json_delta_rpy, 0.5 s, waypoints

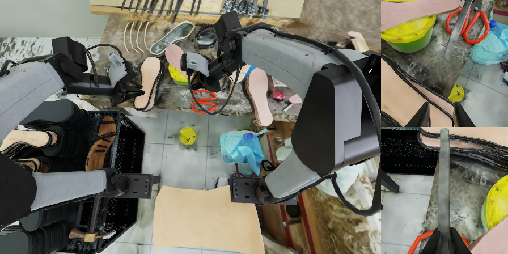R 332 1 116, -6 69 -72, 100 8 -1, 9. L 307 175 133, 28 -69 -66, -92 -40 3, 22. Camera 51 -19 586, 28 4 -96, 3 -100 -4

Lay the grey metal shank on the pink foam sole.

{"right": {"position": {"x": 44.8, "y": 6.5, "z": 0.0}, "rotation": {"roll": 0.4, "pitch": 0.5, "yaw": -23.1}, "grip": 0.04}, "left": {"position": {"x": 7.7, "y": 70.3, "z": -10.0}, "rotation": {"roll": 1.2, "pitch": -0.6, "yaw": 38.2}, "grip": 0.23}}
